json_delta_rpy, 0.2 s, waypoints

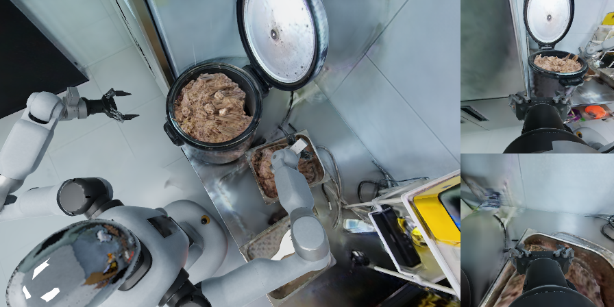R 732 -145 71, 69 -6 -72, -9 -100 -1, 102. L 301 460 289, 76 -33 -56, -38 -92 2, 102. Camera 223 -134 1219, 20 18 -96, 68 -73 0

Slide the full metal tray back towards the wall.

{"right": {"position": {"x": 30.6, "y": -8.2, "z": 3.6}, "rotation": {"roll": -0.8, "pitch": -2.1, "yaw": 1.0}}}
